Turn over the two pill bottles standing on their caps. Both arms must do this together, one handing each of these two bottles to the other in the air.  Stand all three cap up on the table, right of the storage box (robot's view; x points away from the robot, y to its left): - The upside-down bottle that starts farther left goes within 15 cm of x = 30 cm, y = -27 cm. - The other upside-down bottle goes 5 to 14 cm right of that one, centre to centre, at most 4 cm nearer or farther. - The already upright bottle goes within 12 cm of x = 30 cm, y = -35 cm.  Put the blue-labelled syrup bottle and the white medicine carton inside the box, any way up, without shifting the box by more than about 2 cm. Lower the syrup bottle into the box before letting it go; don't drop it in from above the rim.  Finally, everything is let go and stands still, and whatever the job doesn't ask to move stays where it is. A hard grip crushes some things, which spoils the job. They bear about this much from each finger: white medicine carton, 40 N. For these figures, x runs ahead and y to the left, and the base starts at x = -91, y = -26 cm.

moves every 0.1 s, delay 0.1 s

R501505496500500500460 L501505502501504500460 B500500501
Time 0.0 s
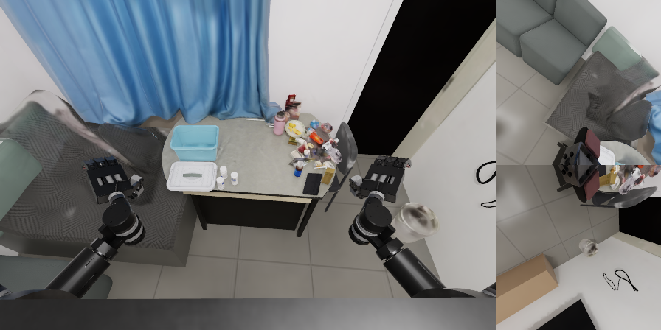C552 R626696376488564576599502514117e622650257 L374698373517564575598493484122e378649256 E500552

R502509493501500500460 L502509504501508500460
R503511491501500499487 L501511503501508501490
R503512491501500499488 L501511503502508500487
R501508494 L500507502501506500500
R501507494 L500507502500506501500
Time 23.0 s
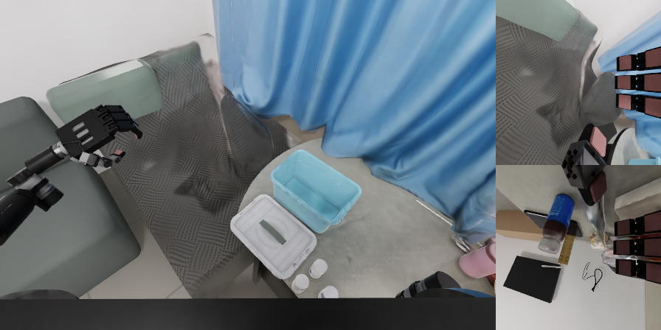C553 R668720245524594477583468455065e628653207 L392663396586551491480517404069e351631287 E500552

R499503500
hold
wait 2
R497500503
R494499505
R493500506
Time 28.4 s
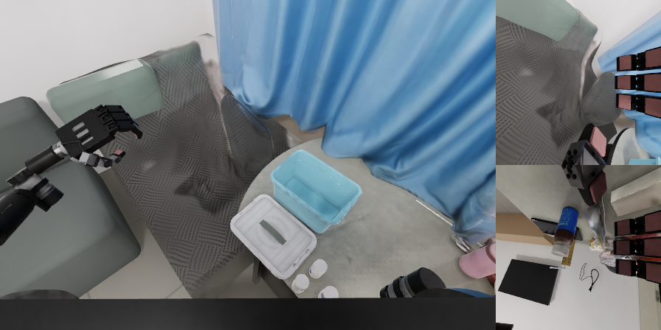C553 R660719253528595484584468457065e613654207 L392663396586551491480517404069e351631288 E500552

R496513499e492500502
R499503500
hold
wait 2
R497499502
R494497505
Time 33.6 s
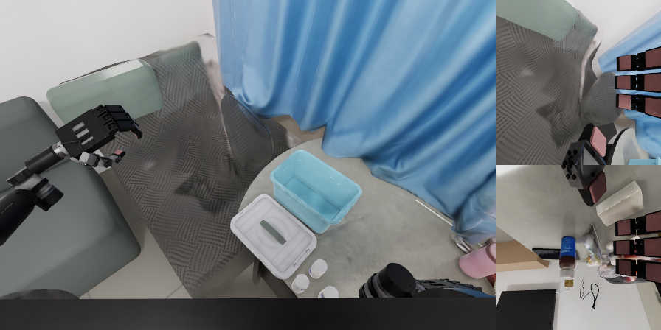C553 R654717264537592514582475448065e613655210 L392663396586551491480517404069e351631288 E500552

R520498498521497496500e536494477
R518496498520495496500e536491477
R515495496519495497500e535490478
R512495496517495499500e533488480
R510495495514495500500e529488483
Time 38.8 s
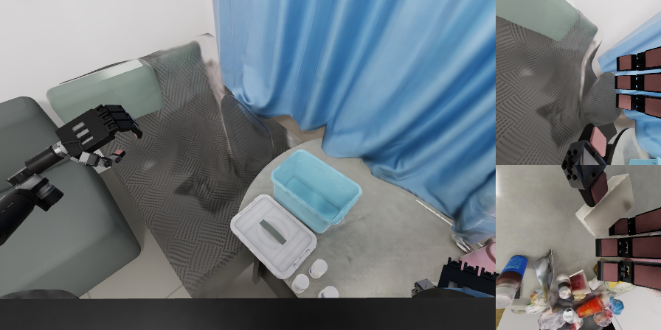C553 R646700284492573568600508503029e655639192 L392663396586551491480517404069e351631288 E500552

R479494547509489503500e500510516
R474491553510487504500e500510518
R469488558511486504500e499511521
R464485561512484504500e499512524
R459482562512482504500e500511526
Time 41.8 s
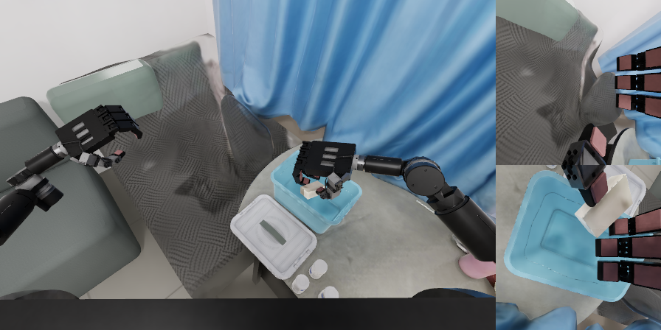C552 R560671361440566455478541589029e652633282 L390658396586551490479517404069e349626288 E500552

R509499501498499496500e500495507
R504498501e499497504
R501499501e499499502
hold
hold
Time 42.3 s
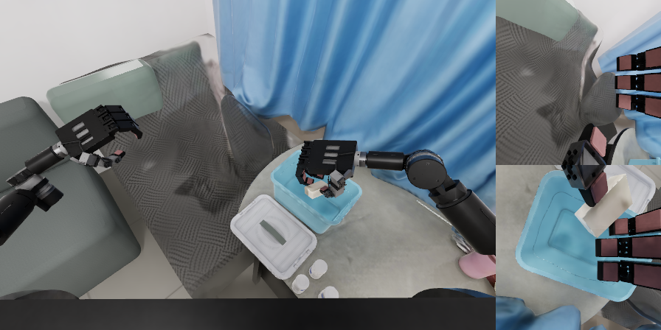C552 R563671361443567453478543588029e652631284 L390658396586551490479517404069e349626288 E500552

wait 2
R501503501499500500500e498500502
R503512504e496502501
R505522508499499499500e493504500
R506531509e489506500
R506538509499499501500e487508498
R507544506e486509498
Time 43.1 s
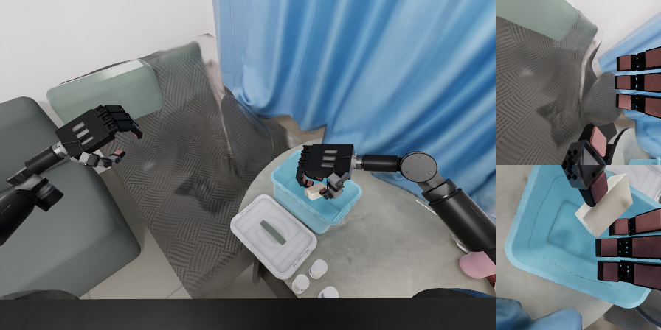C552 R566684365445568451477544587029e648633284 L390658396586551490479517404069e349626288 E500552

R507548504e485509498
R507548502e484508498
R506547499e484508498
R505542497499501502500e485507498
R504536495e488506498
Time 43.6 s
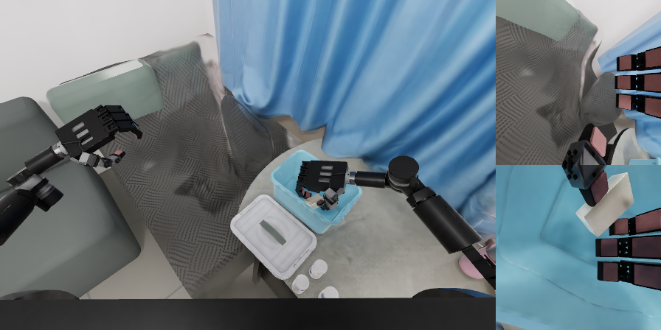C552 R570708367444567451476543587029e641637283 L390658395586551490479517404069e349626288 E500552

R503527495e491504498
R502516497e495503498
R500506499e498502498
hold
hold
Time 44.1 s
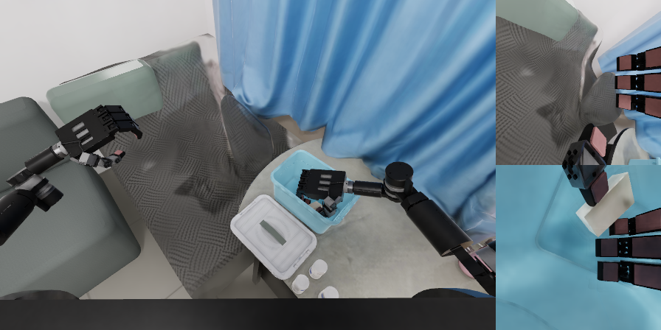C552 R570716365443566451477544587029e637638282 L390658396586551490479517404069e349626288 E500552

hold
hold
R500500500501500500529
R500500500501500500529
R500500499500500500509
hold
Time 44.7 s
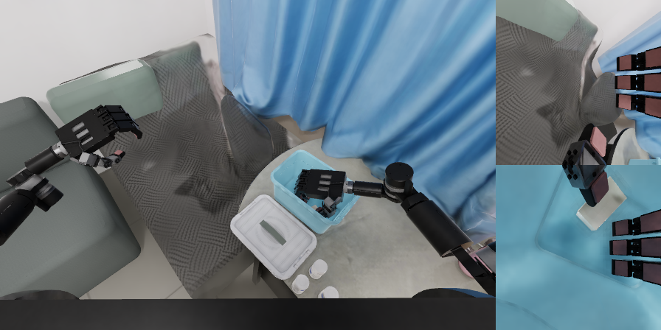C552 R570716365443566451477544587058e638639282 L390658396586551490479517404069e349626288 E500552

hold
hold
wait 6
R500481500
R501462499
R502456500
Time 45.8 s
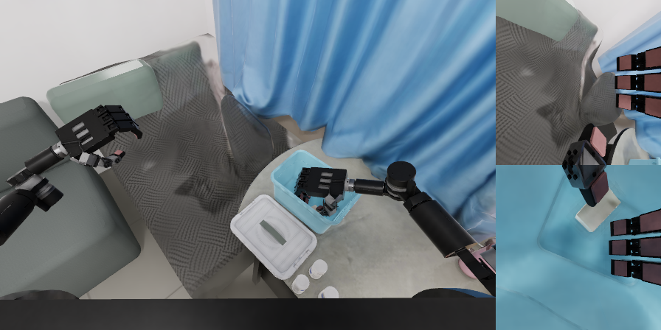C552 R570708365443566451477544587057e641638281 L390658396586551490479517404069e349626288 E500552

R501456500
R501456500
R501456500
R502456498501501499500
R504456496501502499500
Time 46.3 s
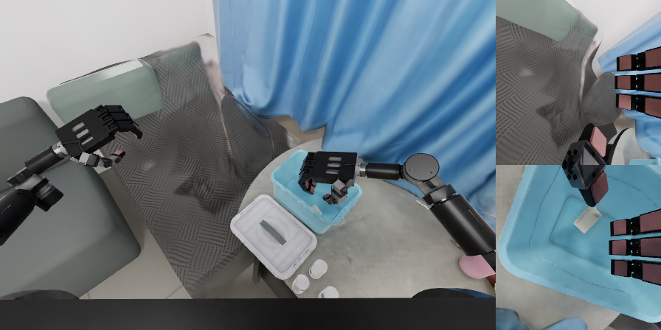C552 R570684364443566452478544587057e651635279 L390658395586551490479517404069e349626288 E500552

R509461487503505499500
R514465479504509498500
R509483485502505498500
R503497496
hold
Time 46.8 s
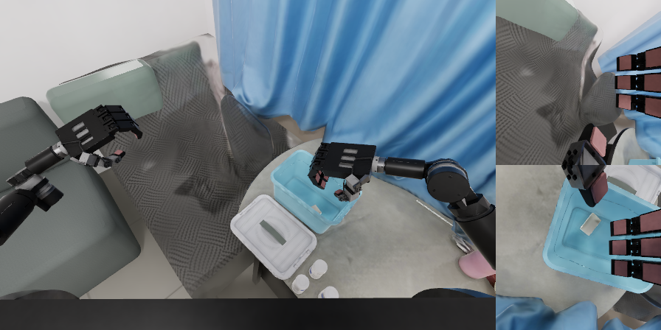C552 R574670358440569459486542590057e659634273 L391658396586551490479517404069e349626288 E500552

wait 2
R501501499e502501497
R507502494500500501500e508500490
R516505488501500503500e517499481
R524507482501501504500e524498471
R530508475500502504500e529494464
R535507470501502503500e534490458
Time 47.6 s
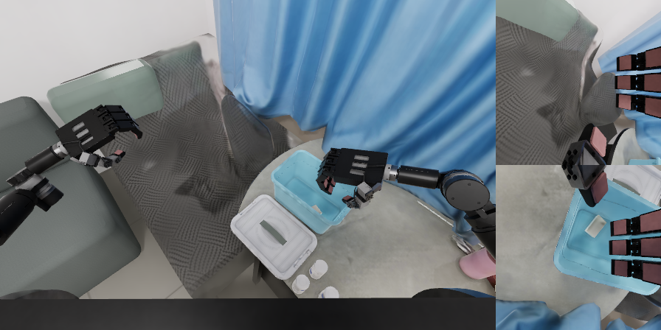C552 R583672350436566460484540591057e668631262 L390658396586551490479517404069e349626288 E500552

R540505466502502503500e536484453
R543501463502502503500e538477449
R545498460501503502500e538469447
R544495459501504501500e536462447
R543492458501505500500e534455449
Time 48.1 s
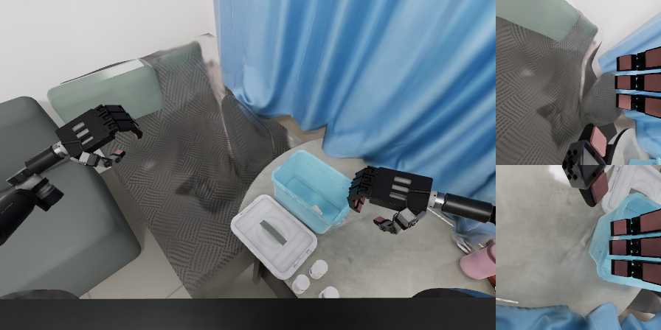C552 R605671331431564466487534593057e687617237 L391658396586551490479517404069e349626288 E500552

R541489458500505499500e530448453
R538487460499504498500e526443460
R533486462499504496500e521441466
R529486466499504495500e516441472
R524487468498503495500e512443480
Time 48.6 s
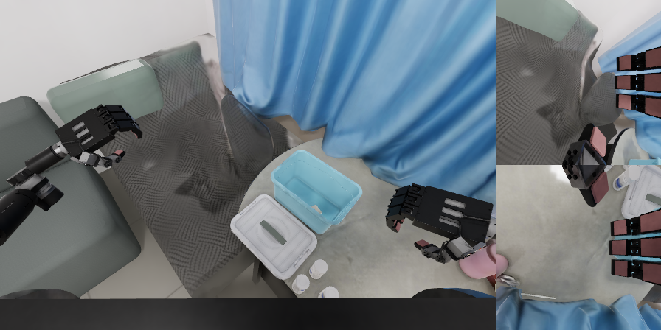C552 R624664311432568472496534594057e700590217 L391658396586551490479517404069e349626288 E500552

R521488472497503495500e508447486
R518490477497502495500e505454491
R513492483498502496500e502462495
R508495485498501497500e501472498
R504498491e501484499
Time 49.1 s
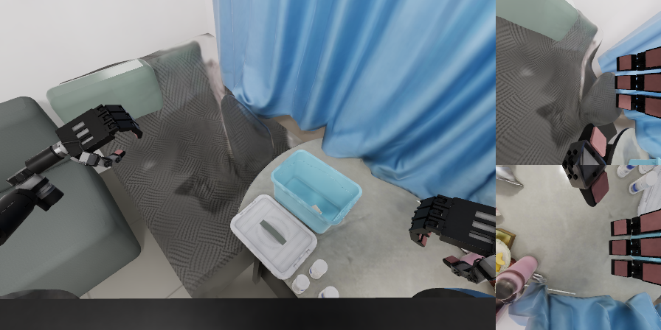C552 R632659300436572472502538593057e703569212 L391658396586551490479517404069e349626288 E500552

R502499498e500495500
hold
hold
hold
hold
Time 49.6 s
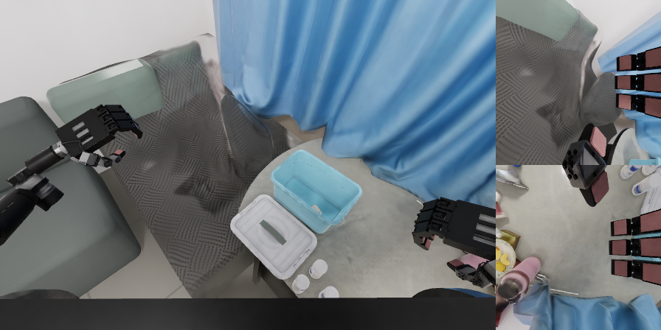C552 R632659299437572472502538592057e703567212 L391658396586551490479517404069e349626288 E500552

R498501500e500502500
R492503499500499502500e500508501
R484507498501498505500e499516501
R477510497501498507500e498524500
R471511496501498509500e495530498
R466510496503498510500e492536495
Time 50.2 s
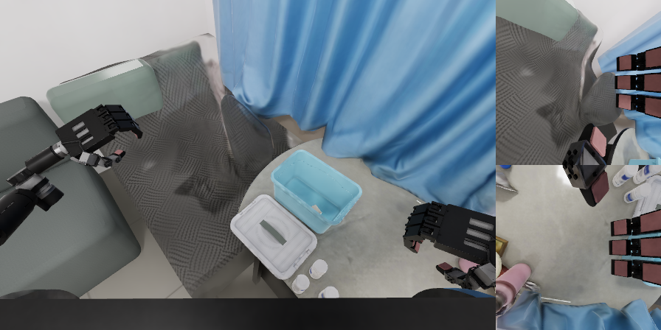C552 R623662298431567471495536593057e701576210 L391658396586551490479517404069e349626288 E500552

R463511494503499512500e486542488
R462511492503502514500e482545481
R463508494505505515500e476545476
R468507494505508516500e470543468
R476507495505512515500e463540461
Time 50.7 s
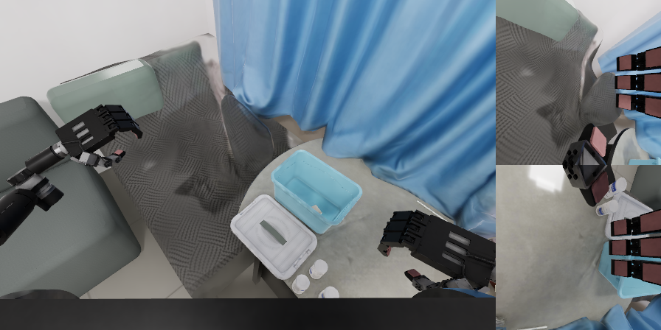C552 R604667295416550481492525597057e690597199 L391658396586551490479517404069e349626288 E500552

R486508496505517513500e455533454
R497509494505521511500e449525449
R510512490504524509500e443516446
R523517484502527506500e438506446
R535522475500530501500e435496447
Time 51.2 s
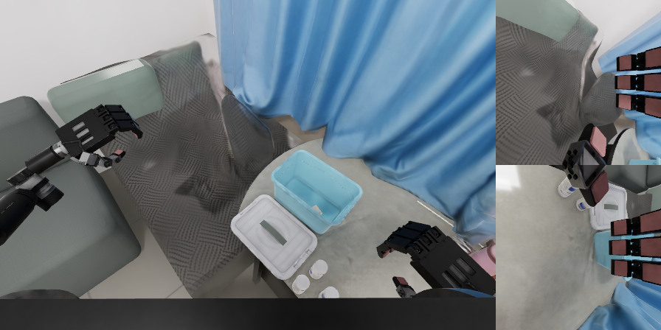C552 R606672292409536521528515595057e663608175 L391658396586551490479517404069e349626288 E500552

R544525464497532498500e433486450
R550526452495533495500e432478455
R553525440493532492500e433472462
R553522428490530490500e436467469
R551517421489528488500e441465477
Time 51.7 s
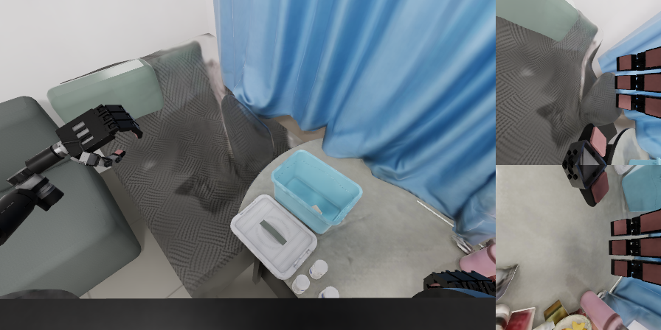C552 R634685265441551563578514561057e630598153 L391658396586551490479517404069e349626288 E500552

R545511418488526487500e446466484
R536505420487523488500e452468489
R528500426488518489500e459471494
R521497438490514491500e468477497
R514496454493511493500e477483499
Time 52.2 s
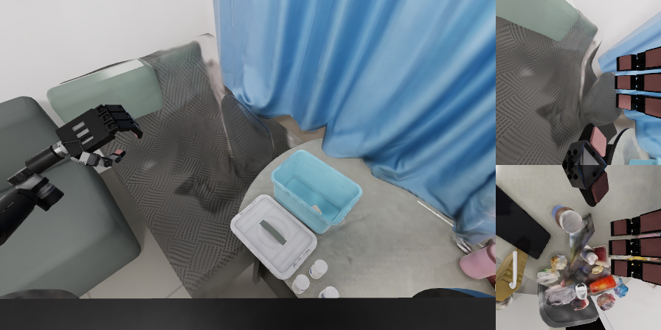C552 R654687225482574565597502525057e607583146 L391658396586551490479517404069e349626288 E500552

R507497474496506496500e487491500
R502499490e495496500
hold
hold
hold
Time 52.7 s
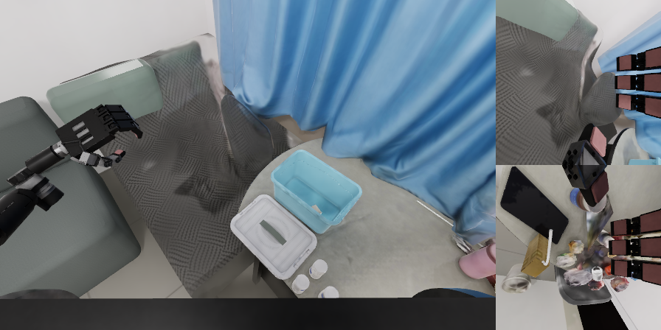C552 R656686218488577563598500519057e601582147 L391658396586551490479517404069e349626288 E500552

hold
R499514501e496514504
R496540503e488539512
R494545505e487544515
R496523504e493522509
R499505502
hold
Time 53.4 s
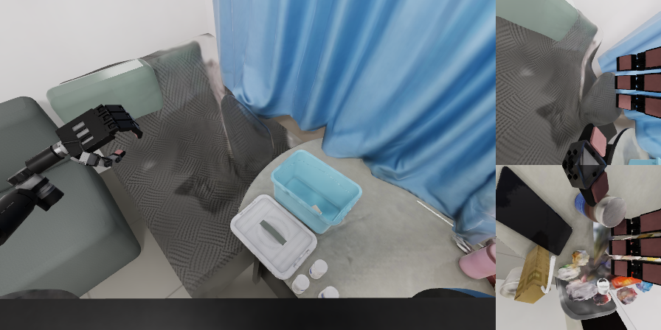C552 R654700219488577563598500520057e598592150 L391658396586551490479517404069e349626288 E500552

hold
hold
R500500500500500500463
R500500500500500500463
hold
hold
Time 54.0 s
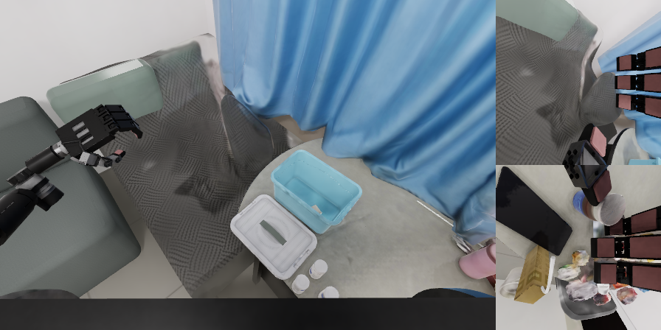C552 R654700219488577563598500520021e598591150 L391658396586551490479517404069e349626288 E500552

hold
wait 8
R501482506
R502464511
R502466522
R503473533
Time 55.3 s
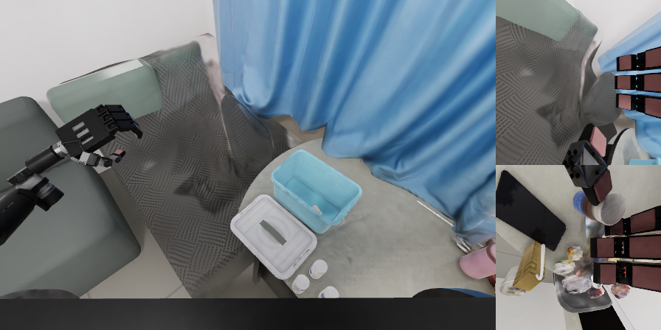C552 R655689225488577563598500519021e597586148 L391658396586551490479517404069e349626288 E500552

R503475538
R504475538
R504475538
R504475538
R504475539
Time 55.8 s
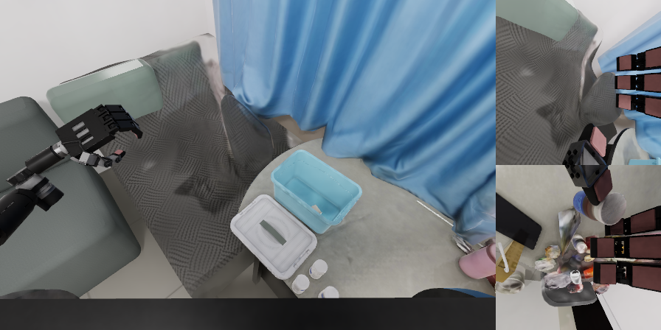C552 R657676245488577563598500519021e596583148 L391658396586551490479517404069e349626288 E500552

R504475539
R502486522
R500497505
hold
hold
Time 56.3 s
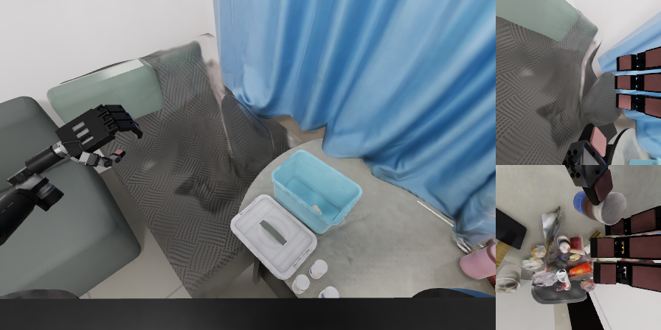C552 R657670255488577563598500519021e597587149 L391658396586551490479517404069e349626288 E500552

R498500503e501501500
R494501511503498501500e502507501
R488502523506495503500e503515504
R482502534508494503500e504522506
R475500544511492503500e505530509
R467498553514489504500e506535513
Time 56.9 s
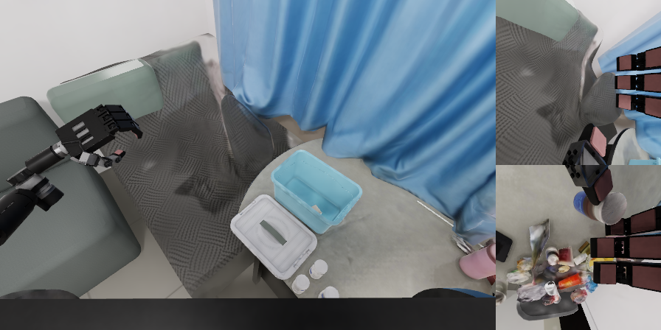C552 R649671269478567571596502529021e598596152 L391658396586551490479517404069e349626288 E500552

R460495560516487504500e507541517
R453491566516484505500e508545522
R446487569517482505500e509547527
R441482569518480504500e510549533
R434479568517477504500e510550539
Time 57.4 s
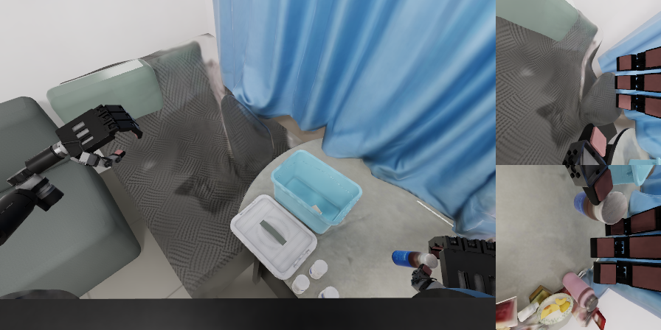C552 R621665303448540576582497557021e602619165 L391658396586551490479517404069e349626288 E500552

R430476565517475502500e511549545
R427475559516474501500e512547551
R425476553514473499500e512543555
R426478547512472497500e513539561
R431481540509471494500e513534565
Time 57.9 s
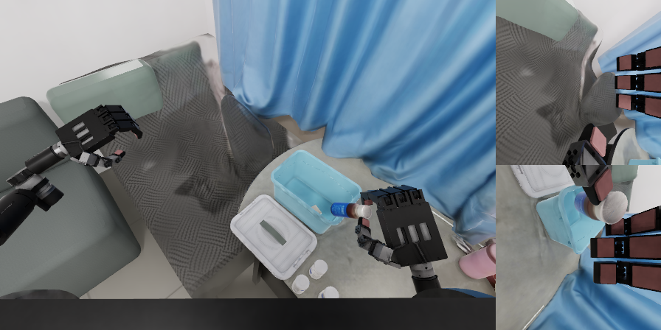C552 R580653333415521548544480588021e608642192 L391658396586551490479517404069e349626288 E500552

R438486535507472491500e513528567
R446492532505475489500e513522569
R455497530502477487500e513516570
R467502530500479485500e512510570
R479504531499483484500e512504568
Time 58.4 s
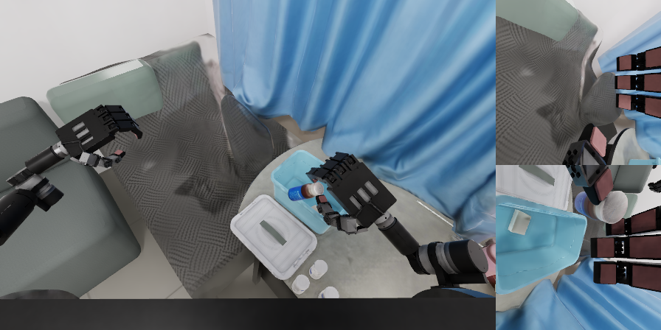C552 R553651349408539504493472596021e615652228 L391658396586551490479517404069e349626288 E500552

R489504531497487484500e512498563
R498505532496490483500e511494561
R508503532496493483500e510490556
R514500532496496484500e510488551
R518498531496499485500e509486546
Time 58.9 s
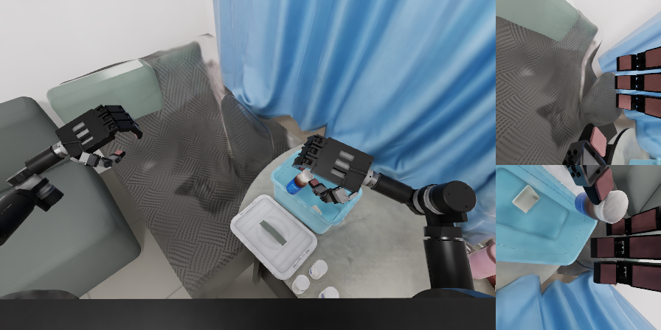C552 R553654365425564485469487594021e620650258 L391658396586551490479517404069e349626288 E500552

R519496528496500487500e507486539
R519494524496501489500e506486533
R517494520497502491500e505488525
R513495515498502494500e504492517
R507497508499501497500e502495509
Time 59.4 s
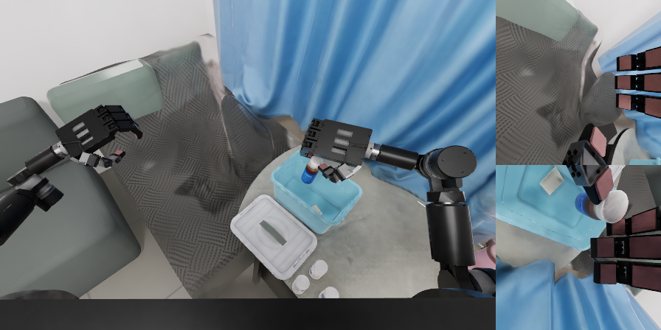C552 R562652376438576481470500595021e623644274 L391658396586551490479517404069e349626288 E500552

R502498503e501498503
R500499500
hold
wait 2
R496502492498501500500e497503495
R489503476494503499500e492508486
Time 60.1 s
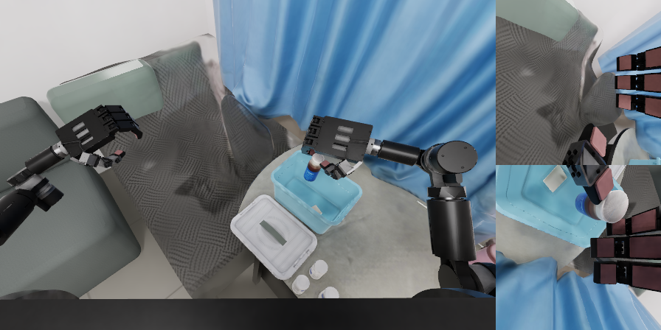C552 R562652375438576480471501596021e623644275 L391658396586551490479517404069e349626288 E500552

R488502474494503499500e492508485
R494500487e496504492
R499500497
hold
hold
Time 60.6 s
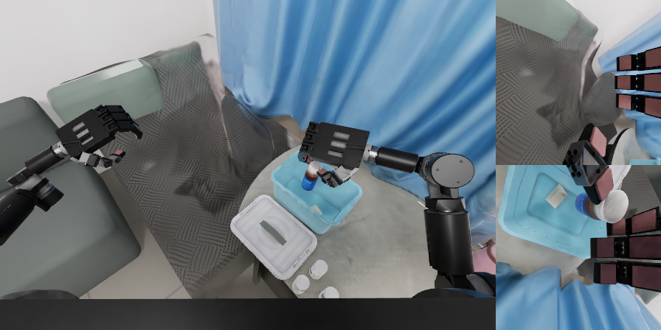C552 R559653369439576478474507596021e621646271 L391658396586551490479517404069e349626288 E500552

hold
R500505502e500500500
R501518506500499500500e500500500
R502535510500498500500e500500499
R503550511e500501499
R505559510498499500500e500501498
R506562507e500500500
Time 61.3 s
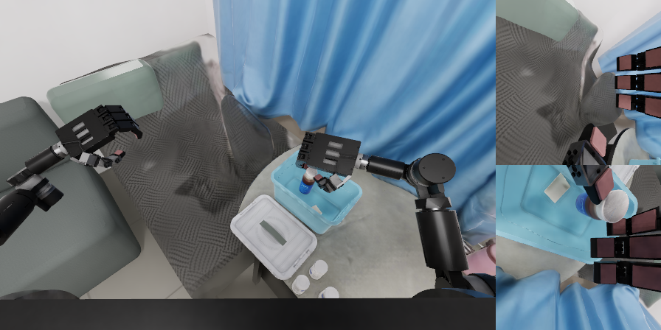C552 R560674374440576477471506596021e621646271 L391658396586551490479517404069e349626288 E500552

R507562504499501501500e500501498
R508556500e500501497
R508544498499502500500e500501498
R505526498e500501498
R501510498e500501499
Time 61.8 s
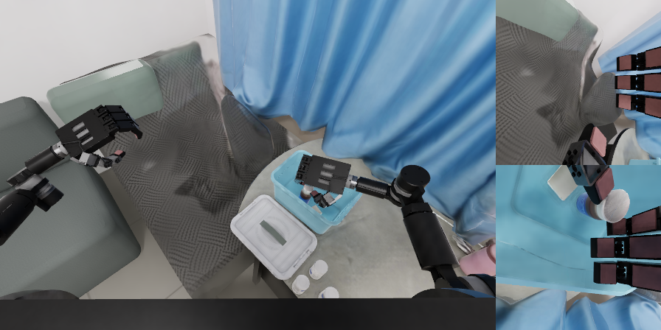C552 R564699375439576478473507596021e621646270 L391658396586551490479517404069e349626288 E500552

R500502500
hold
hold
hold
R500500500500500500540
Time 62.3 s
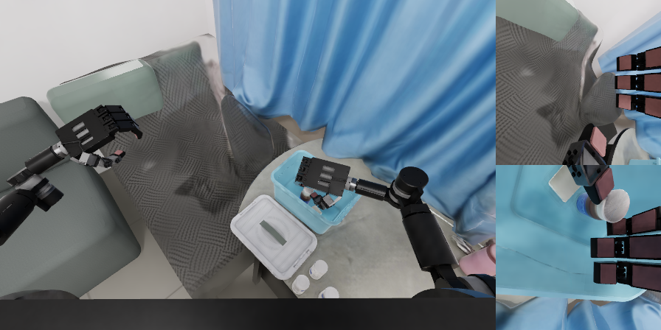C552 R564699375439576478473507596021e621646270 L391658396586551490479517404069e349626288 E500552

R500500500500500500540
R500500500500500500523
R500500500500500500510
hold
hold
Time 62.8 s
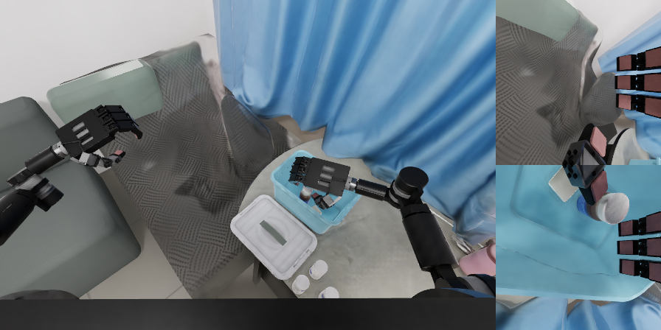C552 R564699375439576478473507596071e621646270 L391658396586551490479517404069e349626288 E500552

hold
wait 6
R500476499
R500452497
R502448490501497502500
R502450483500493504500
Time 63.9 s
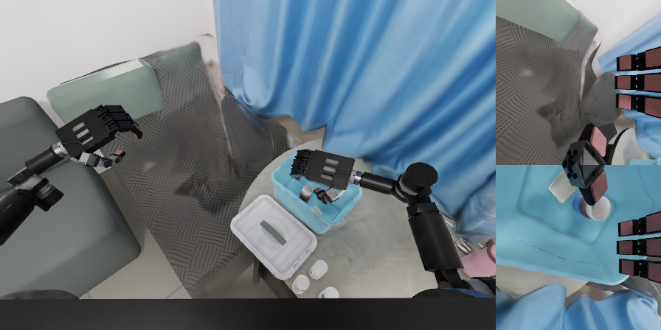C552 R564683372438575476471507596071e624647269 L391658396586551490479517404069e349626288 E500552

R502456473499489506500
R502461465499486508500
R502465463499485509500
R502464462499484509500
R502479480499491505500
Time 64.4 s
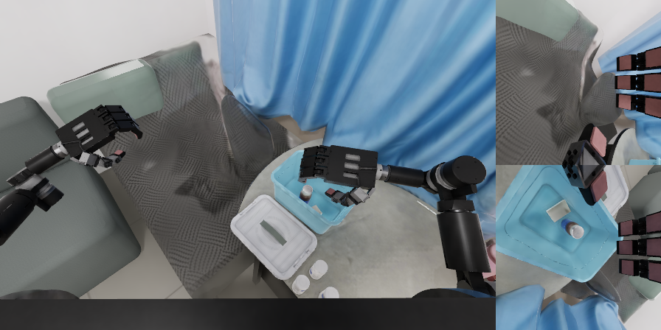C552 R564662353436564457446503584071e631646268 L391658396586551490479517404069e349626288 E500552

R502495497
hold
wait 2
R500511491e500504491
R501538466500497500500e502511469
R503564435499494501500e505516446
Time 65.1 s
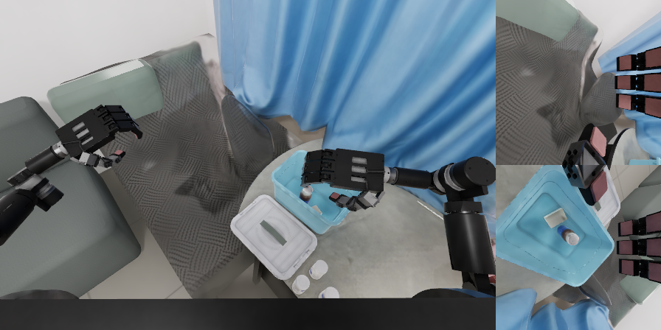C552 R565667347437564455443502582071e634647260 L390658396586551490479517404069e349626288 E500552

R503574411497494503500e506515428
R503567403497495504500e506509424
R502550413498496504500e505503435
R502529443498497503500e503499459
R501511477e501499484
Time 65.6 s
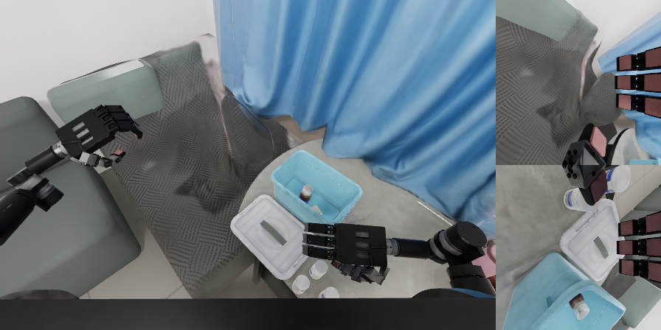C552 R566697305438559448436500577071e636651233 L391658396586551490479517404069e349626288 E500552

R500502496
hold
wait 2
R499508501e501500502
R497526501e503500510
R498539501e505500516
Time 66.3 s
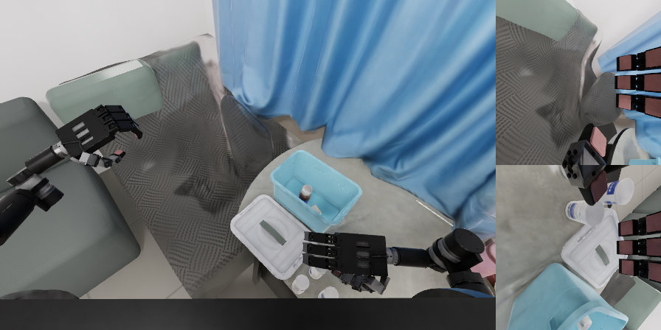C552 R566702304438559448436499576071e637651231 L391658396586551490479517404069e349626288 E500552

R501532500e504500514
R501514500e502500506
R500503500
hold
hold
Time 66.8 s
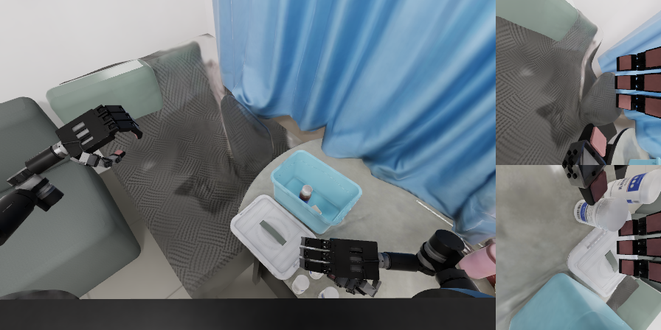C552 R566710304438559448435500576071e638651235 L391658396586551490479517404069e349626288 E500552

hold
R500500500500500500460
R500500500500500500460
hold
hold
hold
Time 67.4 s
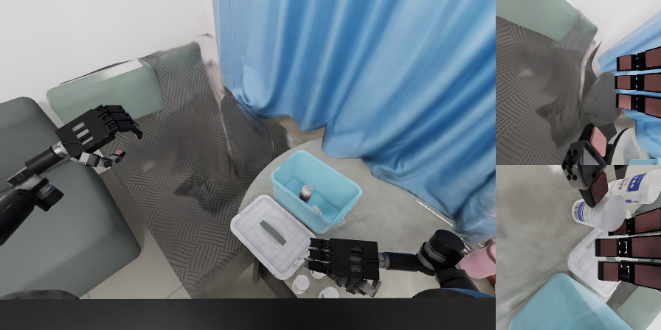C552 R566710304438559448435500576031e638651233 L391658396586551490479517404069e349626288 E500552

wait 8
R502483499500505500500
R505466499500510500500
R509476497501514500500
R510490496501517500500
R510494494499519500500
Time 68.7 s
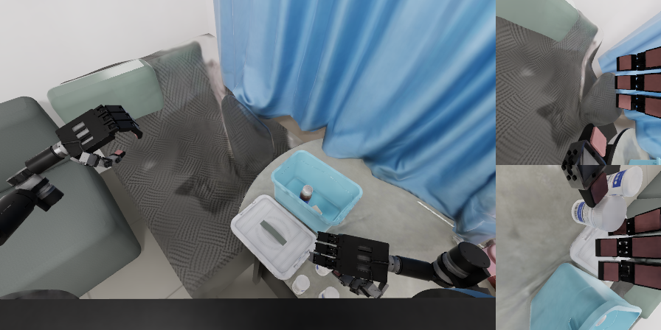C552 R569701304429559462453499588032e639648217 L391658396586551490479517404069e349626288 E500552

R510493494499519500500
R510493495500518500500
R510493495500519500500
R505496496499511501500
R500500497
